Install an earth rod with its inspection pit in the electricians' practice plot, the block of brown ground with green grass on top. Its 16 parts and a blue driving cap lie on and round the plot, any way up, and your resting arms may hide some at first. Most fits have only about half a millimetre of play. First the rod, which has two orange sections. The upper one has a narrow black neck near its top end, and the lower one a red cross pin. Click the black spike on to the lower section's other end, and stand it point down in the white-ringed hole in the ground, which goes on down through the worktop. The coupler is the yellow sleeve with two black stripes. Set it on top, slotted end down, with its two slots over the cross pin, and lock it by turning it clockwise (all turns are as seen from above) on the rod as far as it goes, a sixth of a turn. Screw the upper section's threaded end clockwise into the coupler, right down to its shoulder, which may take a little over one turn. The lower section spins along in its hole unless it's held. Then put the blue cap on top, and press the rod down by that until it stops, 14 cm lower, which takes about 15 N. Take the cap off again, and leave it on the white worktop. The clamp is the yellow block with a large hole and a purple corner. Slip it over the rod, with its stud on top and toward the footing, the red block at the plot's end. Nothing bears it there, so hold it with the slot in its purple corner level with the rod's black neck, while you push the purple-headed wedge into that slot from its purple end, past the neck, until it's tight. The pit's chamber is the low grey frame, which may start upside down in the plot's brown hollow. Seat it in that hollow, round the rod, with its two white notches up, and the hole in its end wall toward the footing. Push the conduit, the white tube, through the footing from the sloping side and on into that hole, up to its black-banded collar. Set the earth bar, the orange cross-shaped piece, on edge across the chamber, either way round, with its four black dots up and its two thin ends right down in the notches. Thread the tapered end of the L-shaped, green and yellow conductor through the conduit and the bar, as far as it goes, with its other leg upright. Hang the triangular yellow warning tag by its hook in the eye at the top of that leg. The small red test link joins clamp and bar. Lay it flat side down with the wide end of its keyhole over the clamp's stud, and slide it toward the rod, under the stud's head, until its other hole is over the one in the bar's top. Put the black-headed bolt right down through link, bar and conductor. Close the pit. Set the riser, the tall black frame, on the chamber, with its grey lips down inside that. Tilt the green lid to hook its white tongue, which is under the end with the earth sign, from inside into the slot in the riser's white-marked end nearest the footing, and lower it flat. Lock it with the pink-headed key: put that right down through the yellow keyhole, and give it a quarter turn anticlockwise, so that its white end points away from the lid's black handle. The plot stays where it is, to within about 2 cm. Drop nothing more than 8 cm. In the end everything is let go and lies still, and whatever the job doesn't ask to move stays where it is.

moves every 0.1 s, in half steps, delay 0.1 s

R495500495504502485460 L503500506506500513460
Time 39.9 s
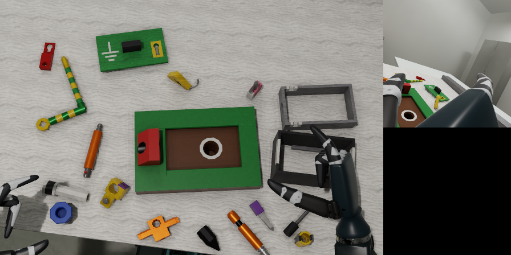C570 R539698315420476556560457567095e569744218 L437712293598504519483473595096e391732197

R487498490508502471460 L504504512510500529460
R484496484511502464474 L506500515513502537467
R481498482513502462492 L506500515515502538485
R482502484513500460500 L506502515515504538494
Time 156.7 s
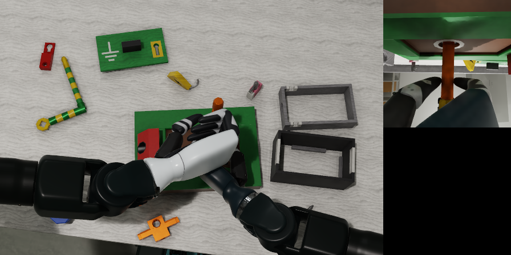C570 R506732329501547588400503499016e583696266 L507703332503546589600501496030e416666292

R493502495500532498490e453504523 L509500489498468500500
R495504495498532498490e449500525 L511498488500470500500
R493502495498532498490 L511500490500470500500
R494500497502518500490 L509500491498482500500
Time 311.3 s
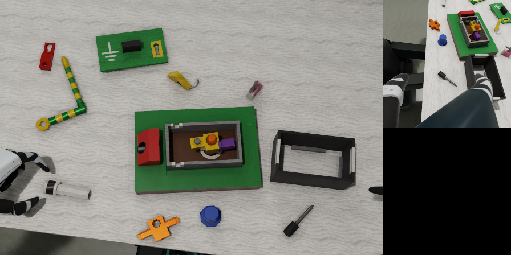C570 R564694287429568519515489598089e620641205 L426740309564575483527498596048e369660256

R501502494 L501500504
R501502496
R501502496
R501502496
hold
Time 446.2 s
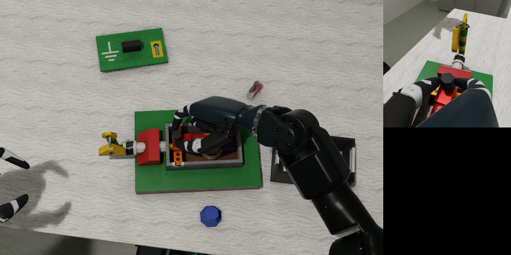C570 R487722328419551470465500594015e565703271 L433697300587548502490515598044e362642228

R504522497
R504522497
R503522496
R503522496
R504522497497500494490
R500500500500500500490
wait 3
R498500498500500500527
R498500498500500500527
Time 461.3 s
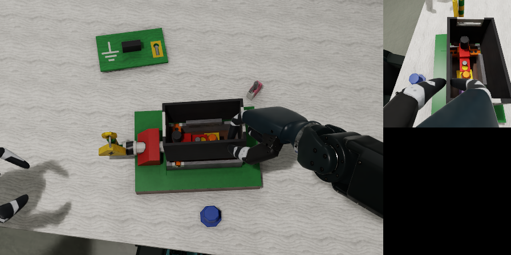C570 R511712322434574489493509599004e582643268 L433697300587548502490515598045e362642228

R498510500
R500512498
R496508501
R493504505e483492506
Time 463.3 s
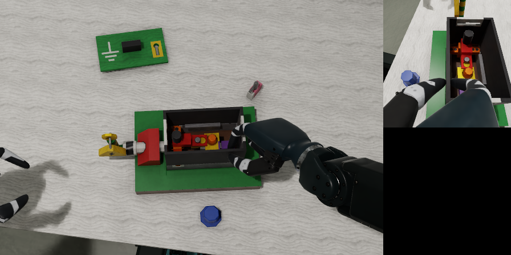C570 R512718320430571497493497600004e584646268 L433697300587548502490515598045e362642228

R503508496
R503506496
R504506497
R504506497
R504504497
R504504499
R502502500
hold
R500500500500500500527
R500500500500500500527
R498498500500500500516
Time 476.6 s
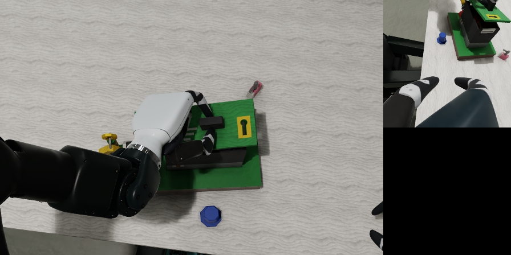C570 R565695286430568521511481598021e621645203 L506706327571570501497501600014e438629287

L499496504
L498496502
hold
hold
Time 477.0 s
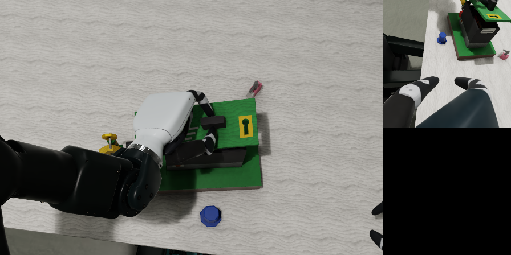C570 R565695286430568521511481598021e621645203 L507705327571570502497500600014e439629287

hold
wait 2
L500508502
L501516506504498501492
L499520504e523506503
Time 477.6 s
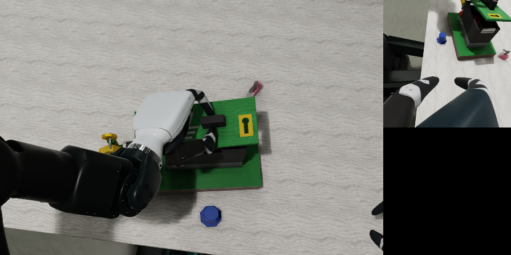C570 R565695286430568521511481598021e621645203 L506704328572570504496499600014e439629287

L498526498e521506503
L494524497499500504492
L492518497497500506492
L488514498497500506492
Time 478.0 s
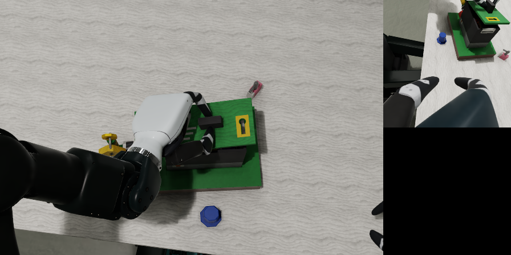C570 R565695286430568521511481598021e621645203 L506708328571570505495498600014e442630287

L484512498499500506492
L482510498499500508492
L484510498499500510492
L486510498497500510492
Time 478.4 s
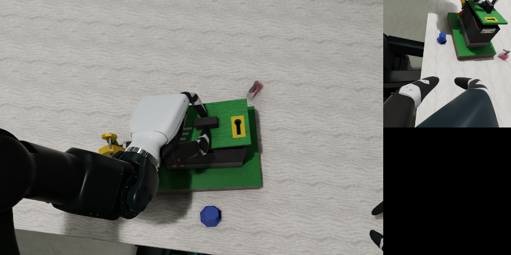C570 R565695286430568521511481598021e621645203 L503709329568573505495498600014e442629287

L490508499497502510492
L492512497498500512492
L494516497498500514492
L492516499498500516492
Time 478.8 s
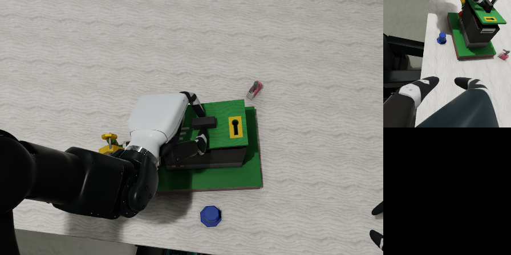C570 R565695286430568521511481598021e621645203 L503710329565576505495498600014e443628286

L490518499496500517492e533486490
L492518497496498515492e535486489
L492520497496500515492
L493524493494500515492
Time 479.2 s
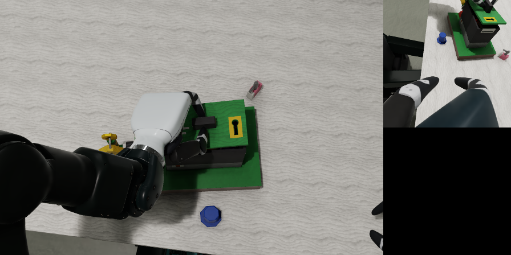C570 R565695286430568521511481598021e621645203 L503710329560580505495497600014e448625285

L493528491494500515492
L493528491493500511492
L492526489493500507492
L490526489493500507492
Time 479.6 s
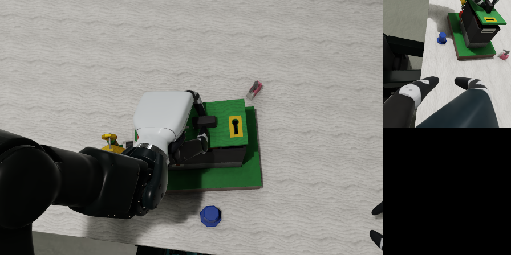C570 R565695286430568521511481598021e621645203 L503710329556582505495497600014e450624284

L490526489493500507492
L491526491493500507492
L493526491493500505492
L491526491493500505492
L490526489493500505492
L497512494498500502492
L500496502502500500492
L500496500502500498492
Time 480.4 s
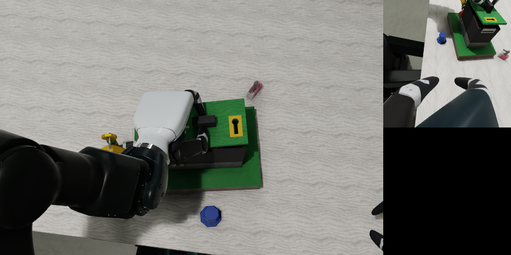C570 R565695286430568521511481598021e621645203 L503710329556582506495497600014e450624284

L500498498
L501500496500500498492
L501500494
L501502492
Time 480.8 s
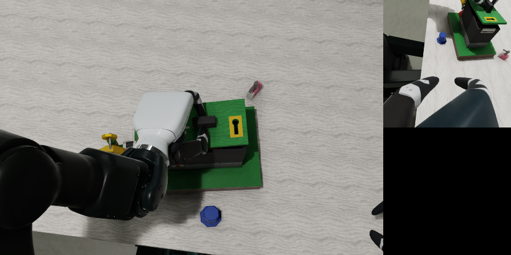C570 R565695286430568521511481598021e621645203 L503709329557582506495496600014e450624284

L501502492
L501502494
L501502496
hold
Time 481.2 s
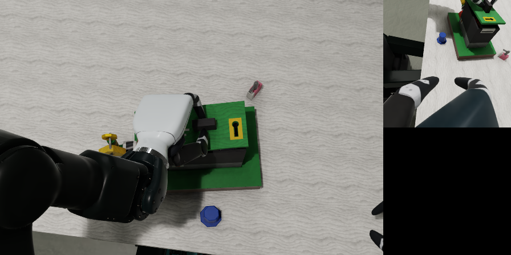C570 R565695286430568521511481598022e621645203 L503710328557582506495496600014e450624284

hold
L500502498500500502492
L500504498501500506492
L498506498501500508492
L498506500501500508492
L496506501501500508492
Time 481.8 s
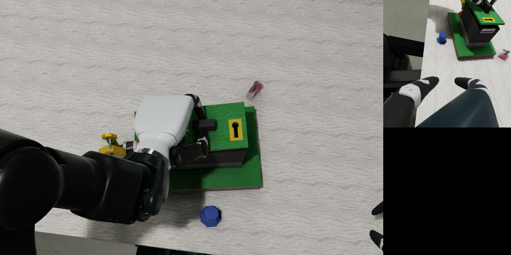C570 R565695286430568521511481598022e621645203 L503710328555583506495496600014e452624283

L496508501499500508492e527492490
L496508503499500508492e529492488
L496508503499500510492
L496506503499500506492
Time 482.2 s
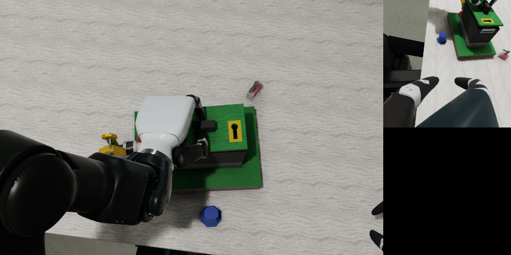C570 R565695286430568521511481598022e621645203 L502711328552585506495495600014e455623282

L496504503
L496504503
L496504501
L496504501
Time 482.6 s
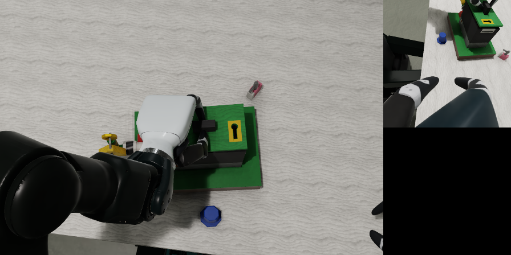C570 R565695286430568521511481598022e621645203 L502711328550586506495496600014e456622281

L496504501
L498504500
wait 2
L498504498501500504492
L498506498499500506492
L500508498499500508492
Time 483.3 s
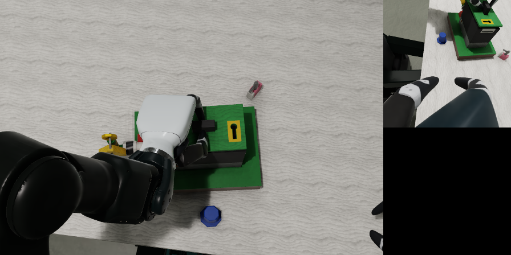C570 R565695286430568521511481598022e621645203 L502711328549587506495496600014e457622281

L500508498499500506492
L500508498499500506492
L500508498499498506492
L500510498
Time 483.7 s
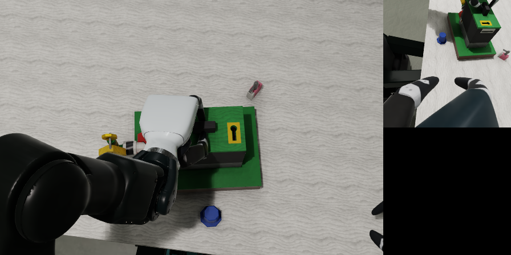C570 R565695286430568521511481598022e621645203 L502712328545589506496495600014e459622281

L499510496497500504492
L499510496
L499510496
L499510494
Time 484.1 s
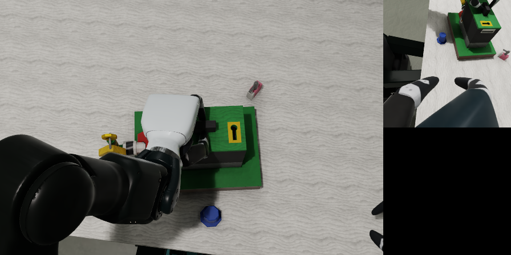C570 R565695286430568521511481598022e621645203 L502712328544590506496495600014e460622280

L497510494
L497510494
L499510494
L499510496
L497510496
L500504498498500500532
L500500500500500500532
L502500500500500500520
L502500500502500500506
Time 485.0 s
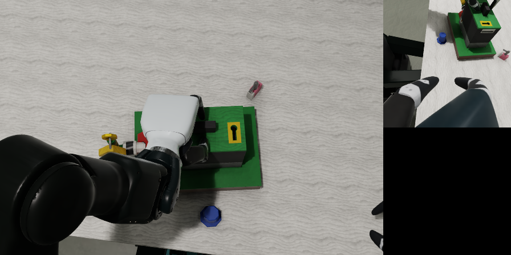C570 R565695286430568521511481598022e621645203 L502713328543590505496496600032e460622280

hold
hold
hold
hold
hold
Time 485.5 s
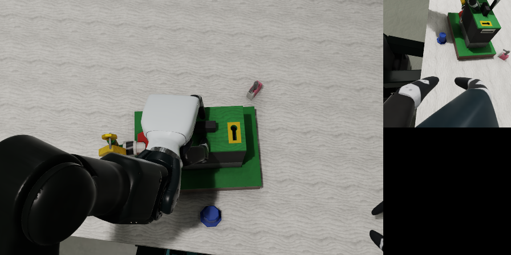C570 R565695286430568521511481598022e621645203 L502712328543590506496495600034e460622280

hold
hold
R493500511503494496513 L498488500
R489498524505490489513 L496478501
R479498539508482483508 L488464498
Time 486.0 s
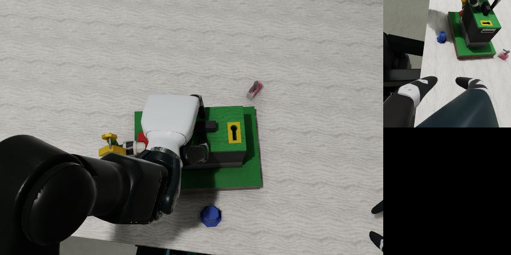C570 R565695287431569521509480598027e621644204 L502712328543590506496495600034e459621280

R470500550509476479500 L481452496498500498500
R463502555509472477500 L466446488493498491500
R461506558509472477500 L453444484492496485500
R461508556509474477500 L440452478487494480500
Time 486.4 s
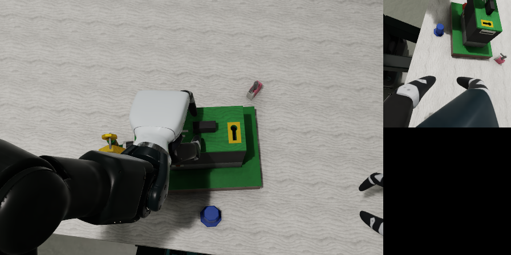C570 R561695296439577517493473596030e619642216 L497705326546589504494499600034e453615277

R465512551507476479500 L434462475485494478500
R469512540504482483500 L441472480487494482500
R471512540504482483500 L440476478489494479500
R472514544506480481500 L438476474489494475500e377506484
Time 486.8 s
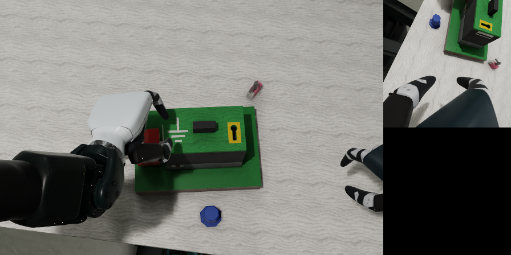C570 R556697305447584514476470592030e614640229 L486698322557582499490508599034e435610274

R473512540506484483500 L442482476487492480500e383514486
R469516540504484481500e473508556 L439486478487490478500
R468520547505480479500e468512561 L438486472488492473500
R473518540504484483500 L446488475491492477500
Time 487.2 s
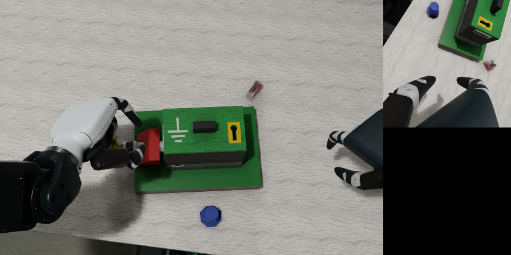C570 R551698313457590513462469587030e609639239 L476695318568573496487517598034e415612271

R471524538502484482500 L442492476491490477500e396534466
R468526547505482477500 L437494470489490475500e383548455
R471520538504486483500 L446496477491490479500
R467524537504484481500 L442498477493488477500
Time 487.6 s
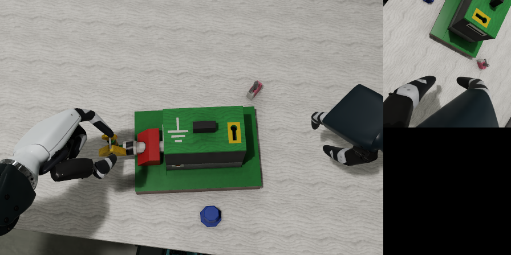C570 R547701322468594514450471581030e602640249 L464693313579561497483526595034e396618264

R468528547505482477500 L440498472492488473500
R475524540504488481500 L448500477493488479500
R467526537504486481500 L444504477495486480500e426554443
R468532545505484475500e449522553 L442502472495486476500e420564428
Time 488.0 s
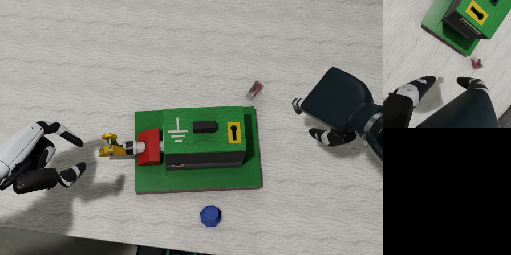C570 R543705330479597515439475575030e595641258 L455693309587549502480532592034e381625254

R475526538504488481500e457522542 L449504479495486478500
R463532537502488484500 L444512477495484480500
R466536547503486477500 L444510471497484478500
R469528540504488481500 L448510475496486482500
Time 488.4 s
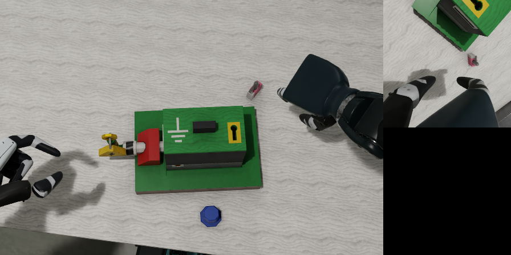C570 R539710338492598518431481570030e586643265 L445693305593537509476538589034e370634243

R463534537503488479500 L448516477496486484500
R464540547507488475500 L448518475496486482500
R469534539505490479500 L457516478496488486500
R460540536503490479500 L476510487497494494500
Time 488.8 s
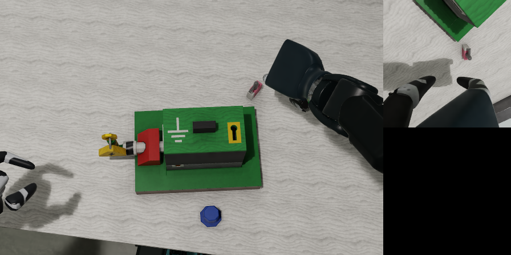C570 R535715347505597523424489564030e575647273 L435696301595527518472543586034e364640232

R464544545505490477500 L495502495
R467540539504492481500
R463544527502494486500 L504498499
R471540526504496487500 L504498499
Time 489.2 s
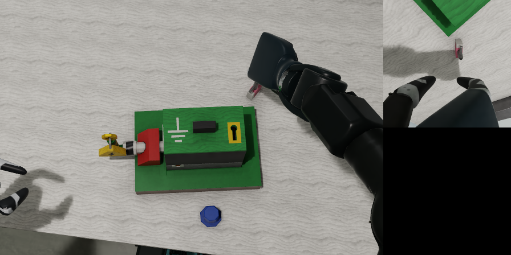C570 R532721355518595526421498561030e563653278 L433697300595525520470545584034e363641229

R475538524504496487500 L502496500e497508494
R476532515503496492500 Le497508494
R480530505 L499504496
R488528500 L497506496
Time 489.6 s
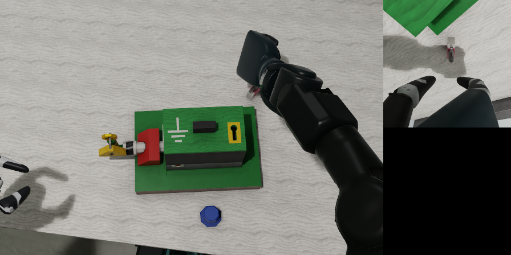C570 R529727360524592530420502560030e555658281 L434696300595525519472544585034e362642229

R496526501e484512504
R500522502e486510502
R496516503
R492514503
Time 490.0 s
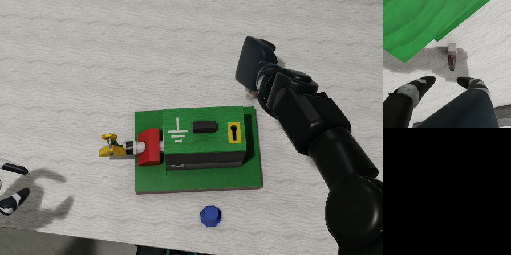C570 R529731360526592529420504559030e553660281 L433697300595525519471545585034e362642229

R494516501
R496514501
R496508501
R496502503
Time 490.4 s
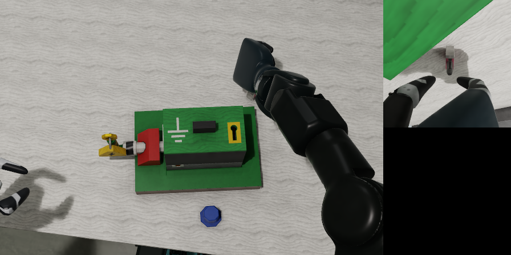C570 R528733360525592529420503559030e552662281 L433697300595525519471545585034e362642229

R496502503
hold
R496502499
hold
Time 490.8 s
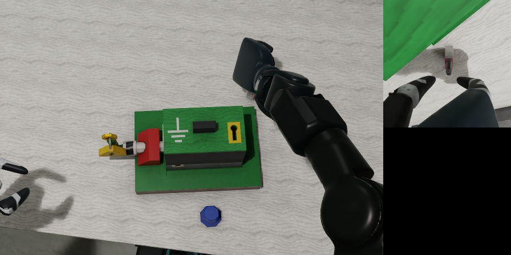C570 R528733360525592529420503560030e552662281 L433697300595525519471545585034e362642229

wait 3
R500516500
R500532500
R499532496
R499534496496498499500
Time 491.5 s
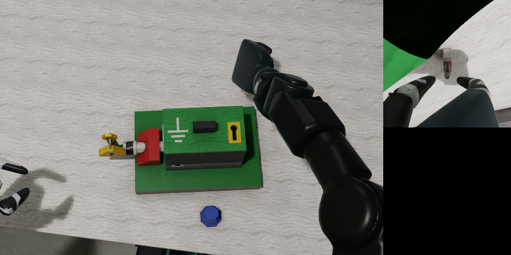C570 R528736360524592530420502559030e552664282 L433697300595525519471545585034e362642229

R500528500
R500528498
R497526492
R497522494
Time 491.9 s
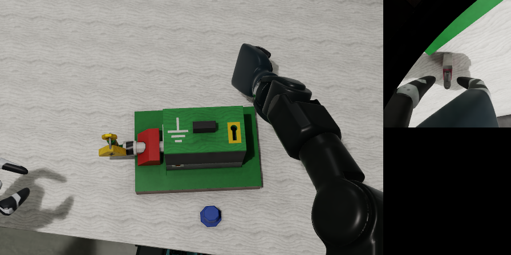C570 R528740360524593529419502559030e551668282 L433697300595525519472545585034e362642229

R500520498
R502520498
R499520496
R499516496
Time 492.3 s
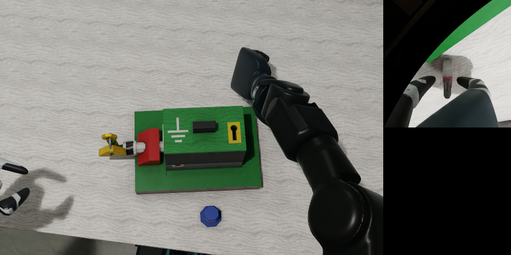C570 R528743360524593529419502559030e550670282 L433697300595525519472545585034e362642229

R500514498
R502508500
R502506500
hold
